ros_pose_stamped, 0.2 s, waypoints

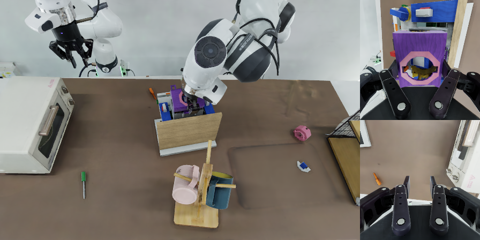R 401 -367 344, 0 0 -100, 12 -99 0, 36. L 493 14 266, -40 -8 -91, 90 18 -41, 76. Camera 1031 -35 884, -58 3 -81, 1 100 2
right_pose: {position: {x: 0.4012, y: -0.3669, z: 0.3440}, orientation: {x: 0.998, y: 0.061, z: -0.001, w: 0.001}}
right_gripper: {position: 0.0360}
left_pose: {position: {x: 0.4927, y: 0.0142, z: 0.2657}, orientation: {x: -0.621, y: -0.755, z: 0.162, w: 0.132}}
left_gripper: {position: 0.0759}

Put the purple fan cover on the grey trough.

right_pose: {position: {x: 0.4011, y: -0.3669, z: 0.3442}, orientation: {x: 0.998, y: 0.058, z: -0.001, w: 0.001}}
right_gripper: {position: 0.0366}
left_pose: {position: {x: 0.4995, y: 0.0170, z: 0.2631}, orientation: {x: -0.621, y: -0.756, z: 0.160, w: 0.131}}
left_gripper: {position: 0.0351}
